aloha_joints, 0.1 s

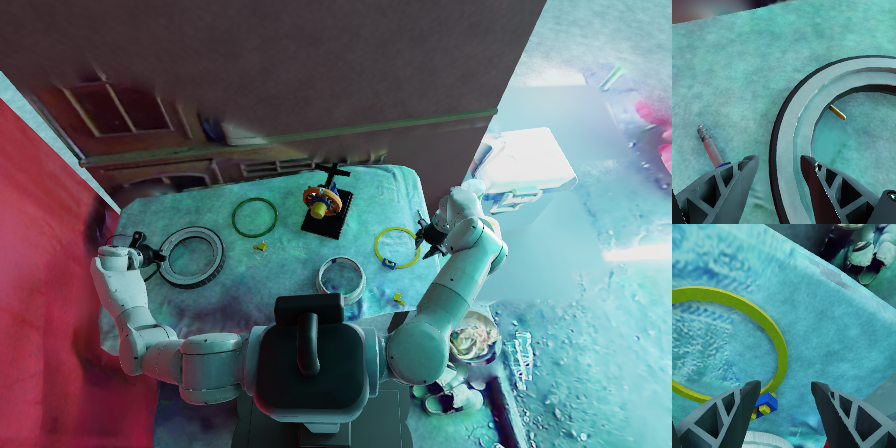R joints 10 -51 -71 -54 -134 41 -52, 424 -357 77, -14 30 -94, -90 -43 0, 42. L joints 68 -43 -94 -50 0 32 -52, 482 552 57, 56 -12 -82, -21 -98 0, 33. Camera -169 -33 1320, 50 -3 -86, -5 -100 0
[1.191, -0.745, -1.637, -0.874, -0.004, 0.567, -0.912, 0.40, 0.168, -0.884, -1.231, -0.941, -2.341, 0.719, -0.912, 0.51]

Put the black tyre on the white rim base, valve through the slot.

[1.176, -0.754, -1.626, -0.855, 0.002, 0.556, -0.906, 0.40, 0.168, -0.884, -1.231, -0.941, -2.341, 0.719, -0.912, 0.50]
